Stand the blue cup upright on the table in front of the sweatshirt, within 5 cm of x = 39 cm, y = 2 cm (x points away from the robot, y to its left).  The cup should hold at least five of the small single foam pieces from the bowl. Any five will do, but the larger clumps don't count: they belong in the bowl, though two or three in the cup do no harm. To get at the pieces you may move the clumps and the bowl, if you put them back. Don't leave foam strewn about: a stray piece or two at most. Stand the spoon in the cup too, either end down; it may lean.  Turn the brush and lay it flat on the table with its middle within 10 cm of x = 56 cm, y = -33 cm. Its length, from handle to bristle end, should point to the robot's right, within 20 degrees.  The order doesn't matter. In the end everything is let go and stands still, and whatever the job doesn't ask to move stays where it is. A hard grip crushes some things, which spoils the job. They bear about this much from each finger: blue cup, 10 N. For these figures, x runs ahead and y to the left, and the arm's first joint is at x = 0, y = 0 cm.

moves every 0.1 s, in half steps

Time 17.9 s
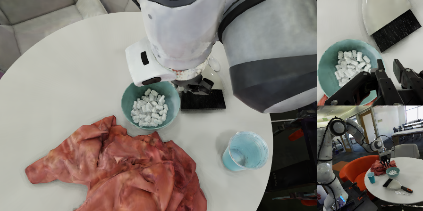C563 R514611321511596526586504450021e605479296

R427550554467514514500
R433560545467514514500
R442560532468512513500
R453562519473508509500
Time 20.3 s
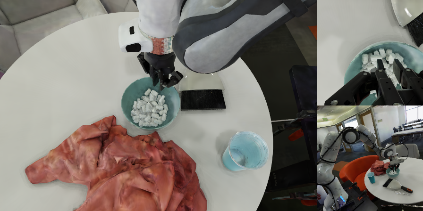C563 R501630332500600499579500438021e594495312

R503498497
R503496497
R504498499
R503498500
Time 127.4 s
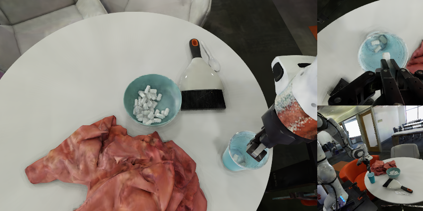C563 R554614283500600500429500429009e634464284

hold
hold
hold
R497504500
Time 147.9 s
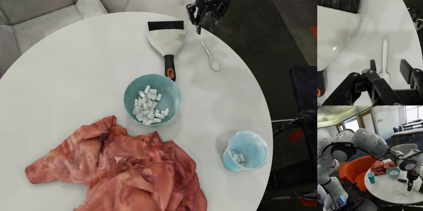C563 R539633390506598483596499528043e619504346

R508512512493492501500
R509512513493492501500
R507508513493494501500
R501506510494494500500
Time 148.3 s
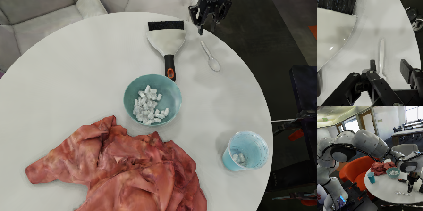C563 R541635391506598482596500529043e620505347

R498502507494494500500
R497500506494494500500
R496498504494494500500
R496498504496494501500
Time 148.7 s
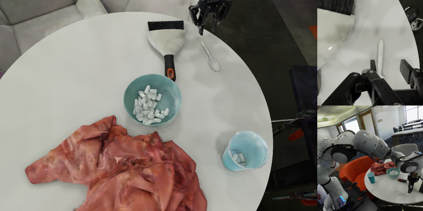C563 R542635391506598481595500531043e620505347

R493498504
R494500503
hold
hold
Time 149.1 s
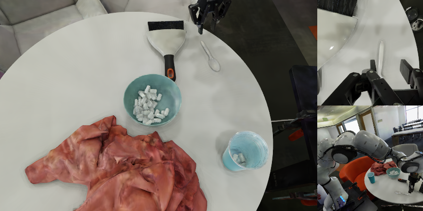C563 R541635392506598480595501532043e620506348

hold
hold
hold
hold
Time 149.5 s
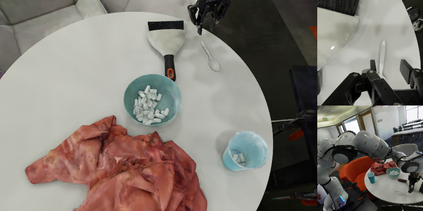C563 R540635392506598479595501532043e619507348

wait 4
R503524494
R503542489
R502556485
R499560484
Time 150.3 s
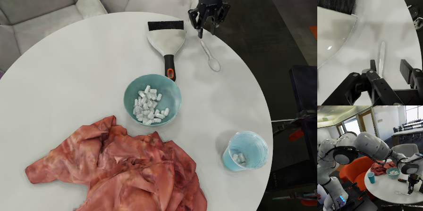C563 R541639390507597478595500532043e619508348

R498548491
R497540494
R497532497
R497528500
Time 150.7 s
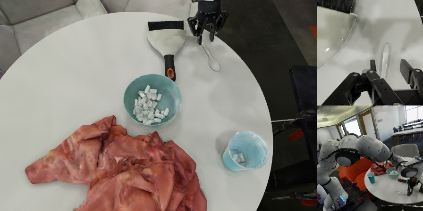C563 R542645389507597478595501532043e618511349

R497522500
R497522500
R497524500
R499524501
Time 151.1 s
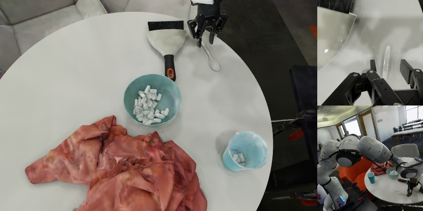C563 R542647388507597477595501532043e617512349

R499524501
R499522501
R497518503
R497514503506500500500
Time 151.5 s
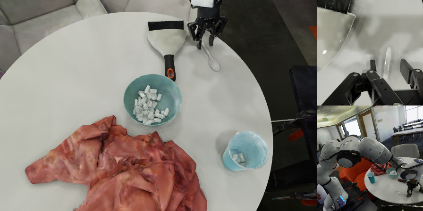C563 R542649388507597477595501532043e617513350

R496510504506500500500
R496508504506500500500
R497508506506500500500
R497508506506500500500
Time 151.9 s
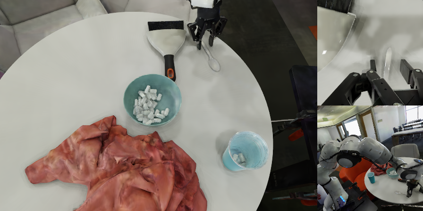C563 R542649388507597478595501533043e617514350

R497508506
R499506501
R497504500
R499504499
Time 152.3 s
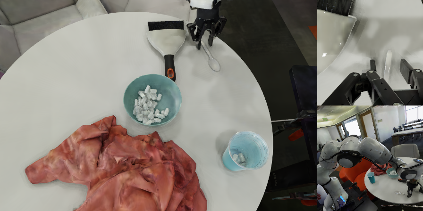C563 R542650388507598479595500532043e617514349

R499504499
R499504499
R499504499
R500504497
R500504497
R500504497
R500504497
R500504497
R500504497500500500460
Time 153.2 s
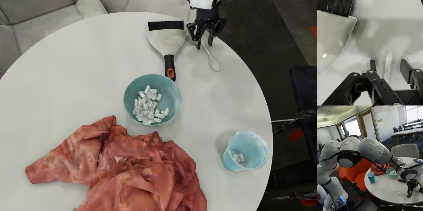C563 R541650388507598480595500532042e617514349

R500504497500500500460
R502502496500500500460
R505498493500500500468
R506500492499500499477
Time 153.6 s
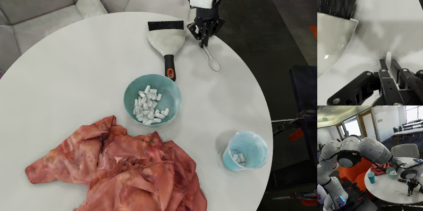C563 R541649389506598481595500532011e617513349

R506500492499500499486
R510494490497500497492
R510494490497500497492
R510494490497500497492
R510494490
R510494490
R510494490
R510494490
R510494490
R510494490
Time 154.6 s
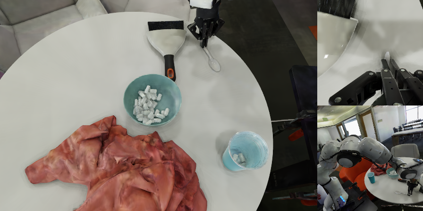C563 R541649389507598480595500532008e617513349

R507494493
R503494497
R500494500
R500494503
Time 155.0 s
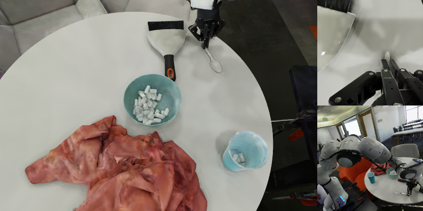C563 R542649388508598480595499532008e617513349

R498494504
R498494504
R496494504
R496494501
R496496501
R496498498
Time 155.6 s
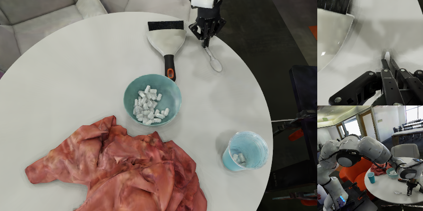C563 R542649388507598480595499532008e617512349

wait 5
R499492501
R499484501
R500444497
R505408493501500501492
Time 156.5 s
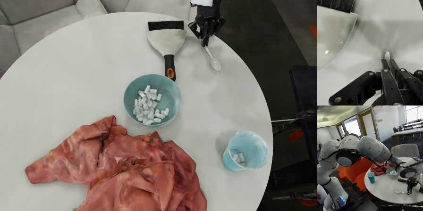C563 R541647388507598480595500532008e617512349

R511376471514504503492
R518358448527506505492
R526352425538510506492
R532352411544512506492
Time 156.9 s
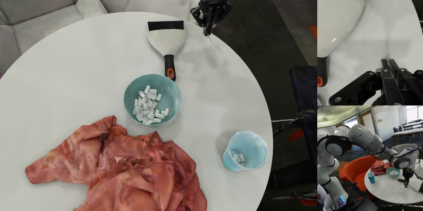C563 R540627382502599489596501528008e622494339

R541354405546512506492
R543354408548512508492
R543360405551512508492
R539366401551514508492
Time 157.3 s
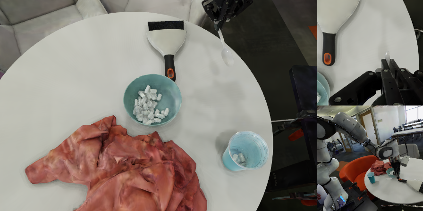C563 R543607368499600509598499522008e628474317

R535396399549512509492
R529424402545512510492
R526448408543510512492
R521468410541510511492
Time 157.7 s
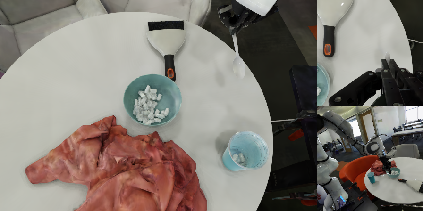C563 R548597352498595530599497516008e634465296

R515476410538508511492
R508480408536508510492
R502478408541508511492
R502474408545508510492
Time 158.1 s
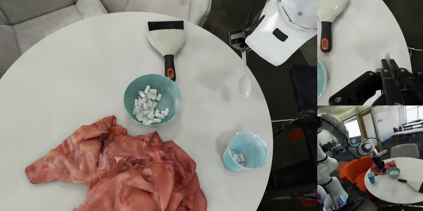C563 R552597338498589546599496510008e638463284

R499474428541508509492
R496466428541508509492
R493460428541508509492
R489458426538506509492
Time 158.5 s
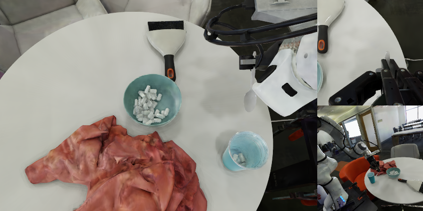C563 R556595327502578562600495504008e640463276

R488454419538506509492
R486450415536504510492
R485448410536504510492
R476456427525502509492
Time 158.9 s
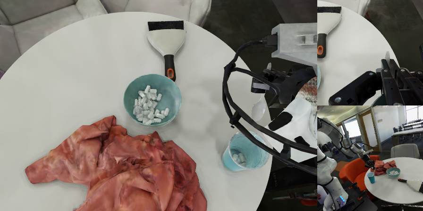C563 R559590316503565576600495499008e641463272

R476456421525504509492
R478458414527508508492
R478462406527508508492
R470506408515506508492
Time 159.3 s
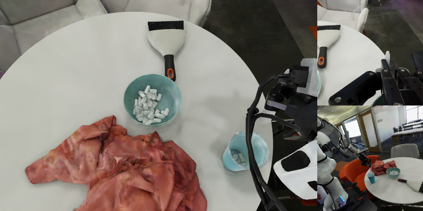C563 R561584306505550586600497495008e638464273

R462550423504502507492
R458584440497502506492
R460606447491502502492
R461614449490502504492
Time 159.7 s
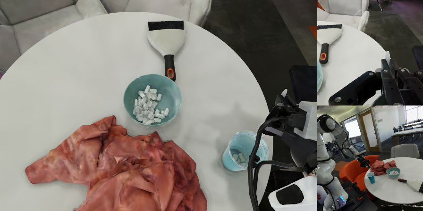C563 R561589300504547588600499496008e624467284

R461610449491502502492
R462582456493502504492
R462570459496502504492
R460558463497500506492
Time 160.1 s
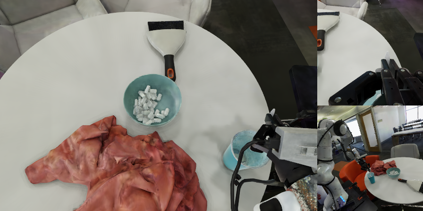C563 R560603296506550587600497495008e609476292

R462550467498500507492
R463546469498500507492
R464540473498500507492
R464536476500500506492
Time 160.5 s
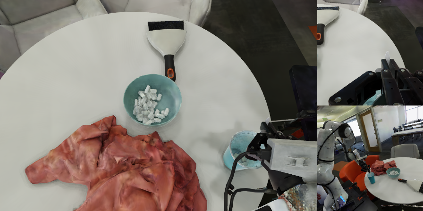C563 R560608294506550586600497494008e603480293

R464532479500500506492
R466532477500500506492
R466530477498498507492
R467528479498498507492
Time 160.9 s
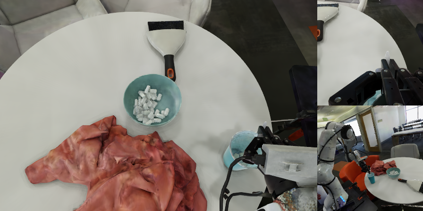C563 R560611293507550586600497494008e600482293

R467522482501498507492
R467518485501500507492
R467514485501500507492
R468512486498500507492
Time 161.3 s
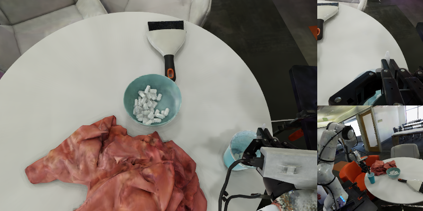C563 R559612292507550586600497494008e598484293

R468512486498498507492
R469512487498498507492
R474512489
R483510491
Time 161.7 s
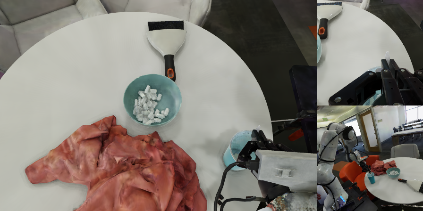C563 R557613291505550586600499495008e597485293

R492506494
R496502498
hold
R501496501
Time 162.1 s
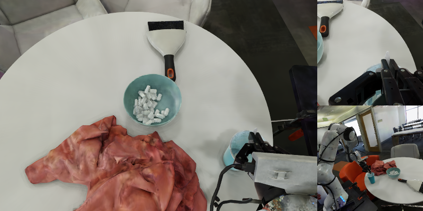C563 R555614290505551586600500495008e596486293

R501496501
R501496501
R501496501
R501496501
R501496501
R501496501
R501496501
R501500501
R501504501
R501504501501500499540
R501504501501500499540
R501504501500500500540
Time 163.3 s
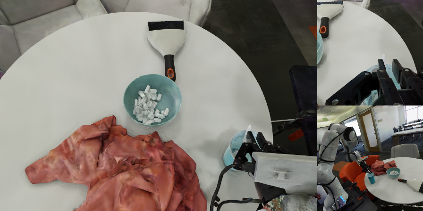C563 R555614290505550586600500495022e596486293

R501506499500500500540
R500506500500500500535
R500506500500500500527
R500506500500500500518
